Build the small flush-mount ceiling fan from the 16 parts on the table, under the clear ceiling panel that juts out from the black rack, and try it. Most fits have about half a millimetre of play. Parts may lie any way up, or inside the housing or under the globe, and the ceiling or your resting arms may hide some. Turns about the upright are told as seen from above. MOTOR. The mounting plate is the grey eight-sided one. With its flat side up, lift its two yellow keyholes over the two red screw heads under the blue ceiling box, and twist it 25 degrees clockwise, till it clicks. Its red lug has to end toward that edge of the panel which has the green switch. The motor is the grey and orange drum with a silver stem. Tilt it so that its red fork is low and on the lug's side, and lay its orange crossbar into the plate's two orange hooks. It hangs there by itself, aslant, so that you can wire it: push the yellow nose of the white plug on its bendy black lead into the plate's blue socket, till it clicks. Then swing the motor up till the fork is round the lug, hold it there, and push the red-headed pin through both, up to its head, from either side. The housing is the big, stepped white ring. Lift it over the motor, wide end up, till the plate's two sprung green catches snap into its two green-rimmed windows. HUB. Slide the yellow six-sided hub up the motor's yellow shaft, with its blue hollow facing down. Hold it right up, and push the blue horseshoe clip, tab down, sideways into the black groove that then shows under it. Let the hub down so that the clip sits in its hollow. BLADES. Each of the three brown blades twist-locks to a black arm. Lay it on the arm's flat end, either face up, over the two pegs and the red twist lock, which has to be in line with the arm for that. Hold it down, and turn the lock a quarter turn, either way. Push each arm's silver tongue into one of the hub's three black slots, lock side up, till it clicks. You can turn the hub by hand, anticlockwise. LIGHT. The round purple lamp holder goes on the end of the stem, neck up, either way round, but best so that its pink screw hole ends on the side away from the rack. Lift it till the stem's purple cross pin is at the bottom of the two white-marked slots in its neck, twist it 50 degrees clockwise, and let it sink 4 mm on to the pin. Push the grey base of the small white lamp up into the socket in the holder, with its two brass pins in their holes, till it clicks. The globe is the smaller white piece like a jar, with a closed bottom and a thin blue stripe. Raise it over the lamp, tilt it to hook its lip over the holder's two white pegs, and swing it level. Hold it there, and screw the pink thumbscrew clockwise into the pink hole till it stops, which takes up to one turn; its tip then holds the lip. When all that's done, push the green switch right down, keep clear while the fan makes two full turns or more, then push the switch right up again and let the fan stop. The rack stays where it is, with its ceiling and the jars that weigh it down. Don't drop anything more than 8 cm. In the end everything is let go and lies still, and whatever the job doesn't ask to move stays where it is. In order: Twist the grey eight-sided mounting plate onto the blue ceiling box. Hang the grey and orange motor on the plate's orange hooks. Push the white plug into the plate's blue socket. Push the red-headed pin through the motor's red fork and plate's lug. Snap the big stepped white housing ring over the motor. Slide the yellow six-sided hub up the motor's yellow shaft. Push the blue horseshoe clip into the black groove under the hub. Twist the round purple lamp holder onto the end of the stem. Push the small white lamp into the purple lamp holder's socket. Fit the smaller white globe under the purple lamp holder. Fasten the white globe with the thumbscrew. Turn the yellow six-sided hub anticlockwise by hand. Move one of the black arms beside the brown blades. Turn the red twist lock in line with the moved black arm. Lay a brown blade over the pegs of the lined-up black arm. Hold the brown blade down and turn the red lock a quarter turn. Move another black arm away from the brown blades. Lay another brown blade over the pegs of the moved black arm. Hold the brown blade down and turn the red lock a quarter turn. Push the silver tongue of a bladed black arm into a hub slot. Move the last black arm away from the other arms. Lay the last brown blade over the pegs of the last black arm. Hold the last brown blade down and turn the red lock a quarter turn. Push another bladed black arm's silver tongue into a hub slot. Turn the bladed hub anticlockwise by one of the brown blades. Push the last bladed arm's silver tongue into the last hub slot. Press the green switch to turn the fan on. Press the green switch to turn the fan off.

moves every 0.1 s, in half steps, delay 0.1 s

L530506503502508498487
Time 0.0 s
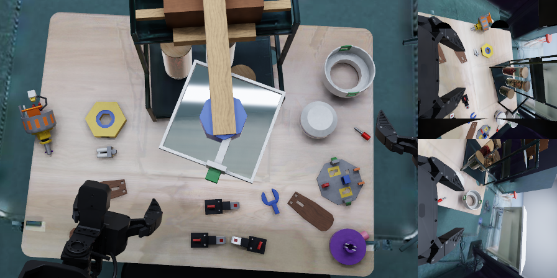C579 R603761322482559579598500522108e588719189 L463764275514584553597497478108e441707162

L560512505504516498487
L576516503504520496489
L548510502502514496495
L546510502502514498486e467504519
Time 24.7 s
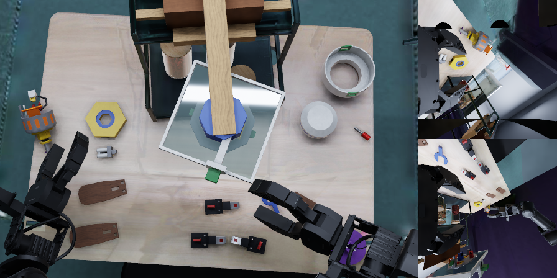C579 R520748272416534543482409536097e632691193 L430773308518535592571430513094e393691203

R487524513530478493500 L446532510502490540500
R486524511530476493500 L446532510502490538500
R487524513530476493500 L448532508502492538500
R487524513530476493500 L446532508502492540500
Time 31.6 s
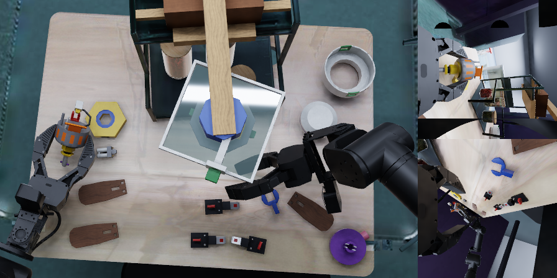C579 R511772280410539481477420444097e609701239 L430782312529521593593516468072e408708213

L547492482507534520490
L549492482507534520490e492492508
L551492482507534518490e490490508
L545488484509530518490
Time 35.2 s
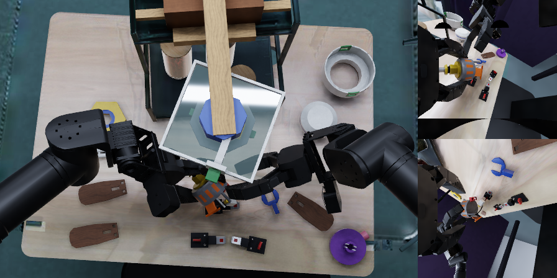C579 R511772280410539481477420444097e609701239 L506779278564576487428552454072e409699243

L508498496
L506498498
L504498498
hold
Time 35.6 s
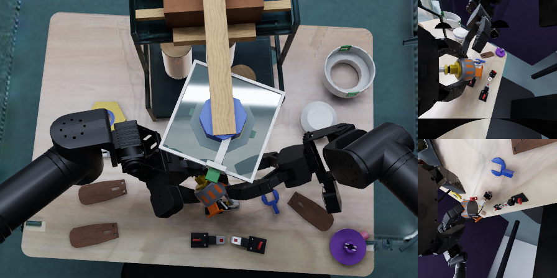C579 R511772280410539481477420444097e609702239 L507779278563577486427552456072e410699243

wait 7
R482508495
R468516491500500502500
R463516488
R473516489500500502500
R478512493
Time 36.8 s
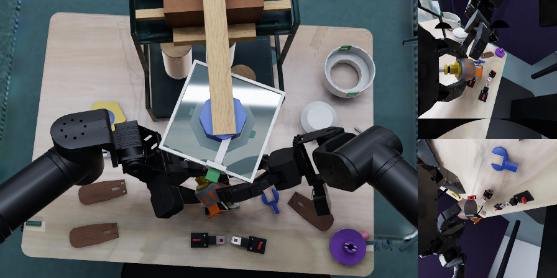C579 R505774279409538482478420444097e605703239 L507779278563576486427552456072e410699243

R482512493
R484510495
R488508497
R490508494500500502496
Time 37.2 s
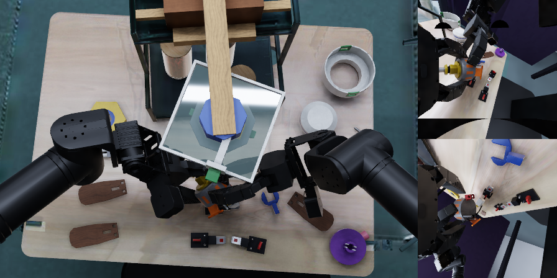C579 R501776278409538482478420444097e603705239 L507779278563576486427552456072e410699243

R488506495
R488508493
R492504496500498500481
R498504498500500498482
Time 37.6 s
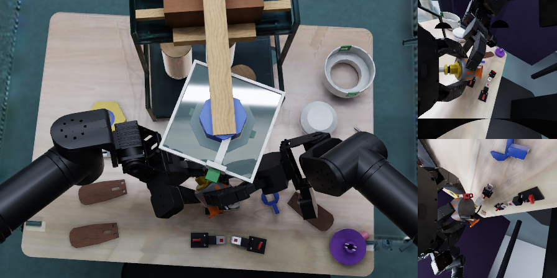C579 R499777277409537482479420443092e601706239 L507779278563576486427552456072e410699243

R500500502500500500485
R500498500498500500493
hold
hold
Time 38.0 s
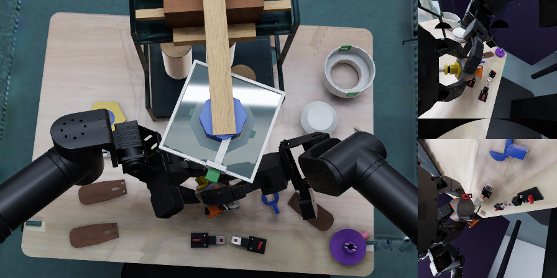C579 R499777277409537481479420444076e601706240 L507779278563576486427552456072e410699243

hold
hold
R500498502500500500482
R500498502500500500482
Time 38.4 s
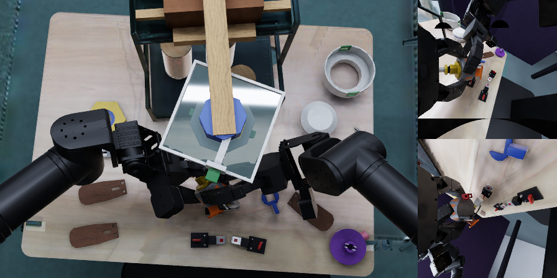C579 R499777277409537481479420444074e601706240 L507779278563576486427552456072e410699243

R500498500500500500486
R500500500500500500487
R500500500500500500487
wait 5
L500500500500500500514
hold
